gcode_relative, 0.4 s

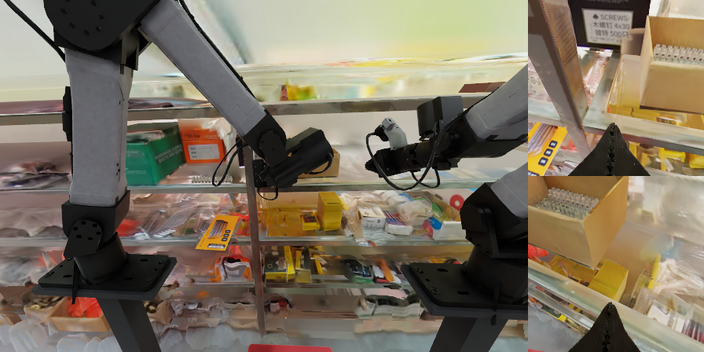R 307 -242 406, 80 40 -45, 45 -89 0, 0. L 272 33 405, 93 18 -33, 20 -98 3, 0. Camera -245 1 598, 93 9 -37, 8 -100 -4

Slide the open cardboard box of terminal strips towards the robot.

T1 G91 G1 X3.4 Y7.9 Z-6.5 A0.0 B0.1 C0.8 S0.0
T2 G91 G1 X9.1 Y-1.8 Z-9.2 A1.3 B-1.3 C0.5 S0.0
